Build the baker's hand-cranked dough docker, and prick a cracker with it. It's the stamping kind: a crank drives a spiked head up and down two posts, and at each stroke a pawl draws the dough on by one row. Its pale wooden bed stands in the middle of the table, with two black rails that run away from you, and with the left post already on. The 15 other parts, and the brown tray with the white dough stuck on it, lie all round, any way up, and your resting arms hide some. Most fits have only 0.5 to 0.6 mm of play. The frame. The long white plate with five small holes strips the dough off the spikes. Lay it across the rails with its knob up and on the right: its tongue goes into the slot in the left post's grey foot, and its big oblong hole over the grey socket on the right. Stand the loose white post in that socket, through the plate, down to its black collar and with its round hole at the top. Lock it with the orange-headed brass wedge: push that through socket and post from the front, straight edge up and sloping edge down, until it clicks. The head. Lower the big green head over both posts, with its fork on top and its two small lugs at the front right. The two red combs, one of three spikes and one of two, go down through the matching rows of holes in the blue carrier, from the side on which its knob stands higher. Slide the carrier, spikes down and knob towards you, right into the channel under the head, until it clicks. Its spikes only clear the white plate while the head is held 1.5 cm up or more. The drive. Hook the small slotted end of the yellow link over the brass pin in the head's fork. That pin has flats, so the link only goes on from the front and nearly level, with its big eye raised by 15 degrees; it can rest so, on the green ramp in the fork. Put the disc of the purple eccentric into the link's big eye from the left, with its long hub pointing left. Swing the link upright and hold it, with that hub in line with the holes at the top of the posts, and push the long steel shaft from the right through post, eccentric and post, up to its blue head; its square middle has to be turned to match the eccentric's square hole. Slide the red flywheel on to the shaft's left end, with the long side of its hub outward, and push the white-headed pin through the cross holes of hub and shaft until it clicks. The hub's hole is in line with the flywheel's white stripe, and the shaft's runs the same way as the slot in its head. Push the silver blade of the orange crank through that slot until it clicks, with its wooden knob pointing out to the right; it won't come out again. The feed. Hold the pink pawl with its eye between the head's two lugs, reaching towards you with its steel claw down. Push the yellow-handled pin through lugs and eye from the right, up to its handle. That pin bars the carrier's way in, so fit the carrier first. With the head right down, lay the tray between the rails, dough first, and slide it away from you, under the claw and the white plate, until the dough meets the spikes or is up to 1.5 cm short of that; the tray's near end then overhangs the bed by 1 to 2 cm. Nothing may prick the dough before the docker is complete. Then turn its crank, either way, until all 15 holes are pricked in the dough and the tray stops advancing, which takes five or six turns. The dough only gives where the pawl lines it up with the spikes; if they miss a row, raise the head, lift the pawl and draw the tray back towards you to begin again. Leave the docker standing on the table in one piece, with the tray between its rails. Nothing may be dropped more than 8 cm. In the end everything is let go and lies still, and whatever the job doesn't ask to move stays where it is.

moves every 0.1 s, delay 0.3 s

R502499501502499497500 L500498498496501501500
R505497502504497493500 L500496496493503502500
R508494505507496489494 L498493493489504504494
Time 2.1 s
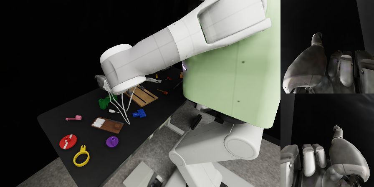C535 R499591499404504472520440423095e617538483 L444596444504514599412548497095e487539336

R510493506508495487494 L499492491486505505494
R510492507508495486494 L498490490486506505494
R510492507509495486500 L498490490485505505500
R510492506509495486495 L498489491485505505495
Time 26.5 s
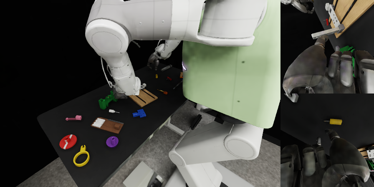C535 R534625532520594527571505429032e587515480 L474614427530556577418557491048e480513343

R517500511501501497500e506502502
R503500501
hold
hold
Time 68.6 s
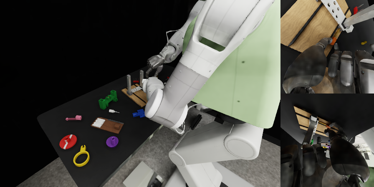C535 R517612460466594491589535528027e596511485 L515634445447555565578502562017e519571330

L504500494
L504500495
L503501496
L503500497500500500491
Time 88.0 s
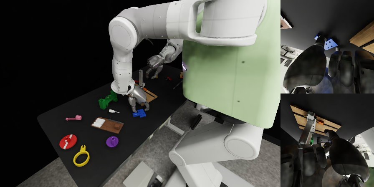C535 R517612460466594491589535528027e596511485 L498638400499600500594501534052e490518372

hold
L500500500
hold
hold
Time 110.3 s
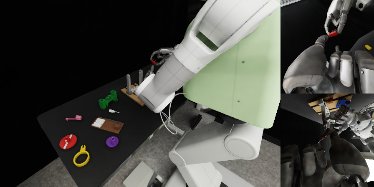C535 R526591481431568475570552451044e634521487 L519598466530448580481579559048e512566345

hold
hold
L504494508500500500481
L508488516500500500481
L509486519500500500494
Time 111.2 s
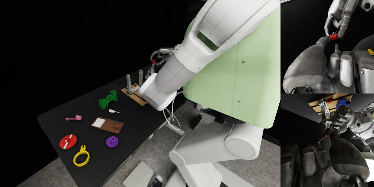C535 R526591481431568475570552451044e634521487 L522594473527446580482579559030e515567349

L502498504
L501498503
L501499502
L499499502500500500489
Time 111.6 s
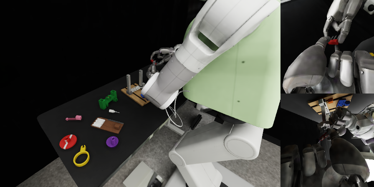C535 R526591481431568475570552451044e634521487 L523591477527446580482579559030e517568352

L498499503500500500489
L499499502
L499499501500500500491
L498499501500499500490
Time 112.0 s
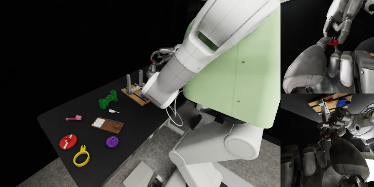C535 R526591481431568475570552451044e634521487 L523590478527446580482579559022e517568352

L499499501500499500489
L499500501499500500491
L499500501499500500491
L499500500500500500491
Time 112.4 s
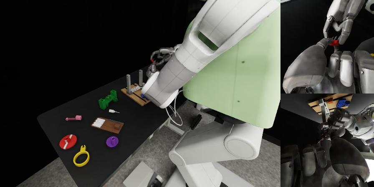C535 R526591481431568475570552451044e634521487 L523590478527446580482579559012e517568353

hold
hold
hold
hold
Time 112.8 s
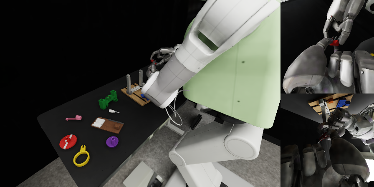C535 R526591481431568475569552450044e634521487 L523590478527446580482579559012e517568353

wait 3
R501501500500500500514
R501501500500500500511
R501501501500500499517
R502501501500500499512
R504497503500500500505e510504497
R507493504e515503496
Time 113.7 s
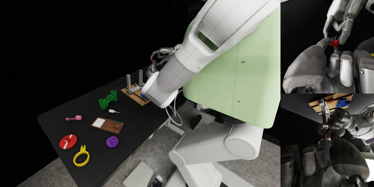C535 R526591481431568475570552450051e634521487 L523590478527447580482579559012e517568353

R512493505
R512490505
R513487507
R514485508
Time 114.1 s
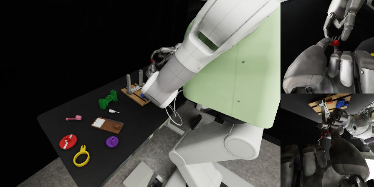C535 R528590482432568474570552451058e638522486 L522590478527447580482579559012e517568353

R519480512
R524476516
R525474519
R525474519
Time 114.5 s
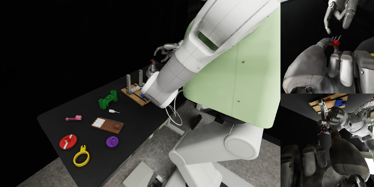C535 R535584484432568474570552451058e646518484 L523590478527447580482579559012e517568353

R520480516
R516485512
R508491506
R502497503
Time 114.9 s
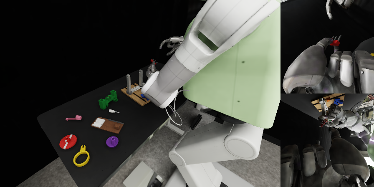C535 R545573491432568474570552451058e657513479 L523590478527447580482579559012e517568353

hold
hold
L502500500500500501492e499500500
L506499500499503506492e496497501
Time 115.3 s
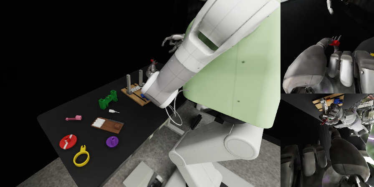C535 R548570493432568474570552451058e660512477 L523590478527447580482579559012e517567353

L511499500499506513492e491494501
L515501499498509519492e487491502
L518503497498511524492e483488502
L518507493498513527492e480485502
L516512489497514531492e478482502
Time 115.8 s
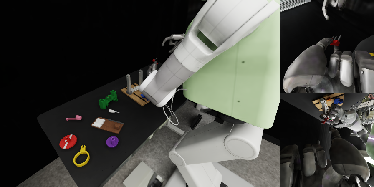C535 R548570493432568474570552451058e660512477 L527590478540453578475577559012e514566353

L511518485497514534492e476480501
L505523480498515536492e476477501
L498526476498515537492e476475499
L489528473498514537492e477474498
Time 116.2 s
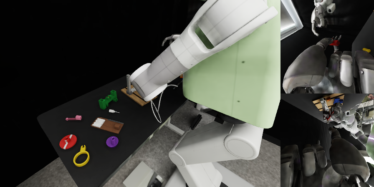C535 R548570493431568474570552451058e660512477 L536594474571481568456564564012e505559354

L481529470499514536492e478473497
L475528468499515535492e480473496
L470526467499514533492e482473495
L466522467499512530492e484474494
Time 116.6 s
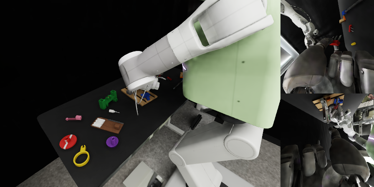C535 R548570493431568474570552451058e660512477 L535607462583529549444536574012e495548353

L465518468499512527492e486476493
L467514471499511524492e489479493
L470511475500509519492e491481494
L475508479500507515492e493485495
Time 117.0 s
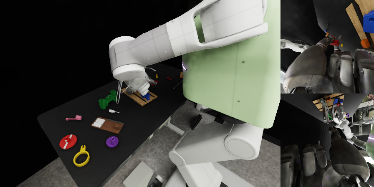C535 R548570493431568474570552451058e660512477 L522619447567567531450511586012e488537351

L482504484500505511492e495489496
L489502491500503506492e497493498
L496500498e499498499
hold
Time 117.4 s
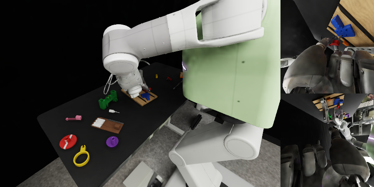C535 R548570493431568474570552451058e660512477 L511623437550584522460499592012e484530349

hold
hold
hold
L500502500
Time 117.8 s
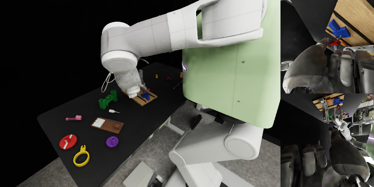C535 R548570493431568474570552451058e660512477 L509624435547586521462498592012e484529348

L499503500500499499492
hold
L500502501
L500502501500499499492
L501501500
hold
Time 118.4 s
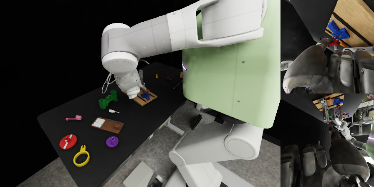C535 R548570493431568474570552451058e660512477 L509625435547585521461499592012e484529348

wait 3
L500501501
L500503501
L500503500
L500503500
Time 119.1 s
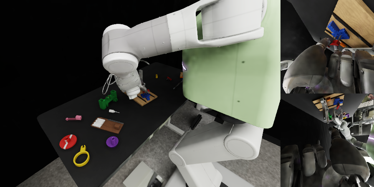C535 R548570493431568474570552451058e660512477 L509625435548585522460499592012e484530349

L500503501
L500502501
L500502500
L500503500
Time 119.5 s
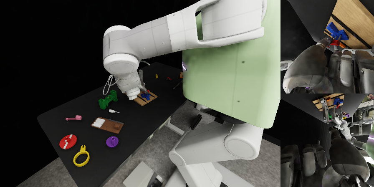C535 R548570493431568474570552451058e660512477 L509627435548585522460499592012e485531349

L500503500
L501503501
L500502501
L500502500
